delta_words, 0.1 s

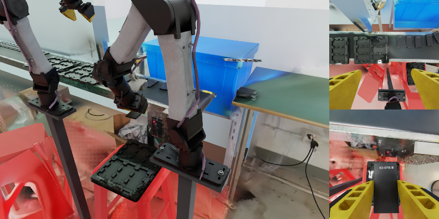R -106 410 701, 25 84 49, 91 -3 -41, 43. L -363 129 1013, 22 89 40, 87 0 -49, 94. Camera 439, 0 50 86, 100 0 0

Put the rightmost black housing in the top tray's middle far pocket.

R left 8 down 37 near 7 tipaway 2 cw 3 close 14 L right 0
